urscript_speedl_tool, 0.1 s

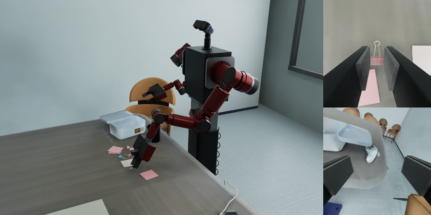R -121 751 2263, -87 38 -31, -43 -27 86, 78. L -140 829 1399, -46 86 -20, -39 0 92, 19. Camera 890, 0 34 94, 100 0 0

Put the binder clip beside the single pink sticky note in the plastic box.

speedl(in_tool([0.000, 0.000, 0.000, 0.00, 0.00, 0.00]), a=5) # right
rq_move(2) # right
speedl(in_tool([0.079, 0.290, 0.002, -0.45, 0.17, 0.42]), a=5) # left
rq_move(255) # left
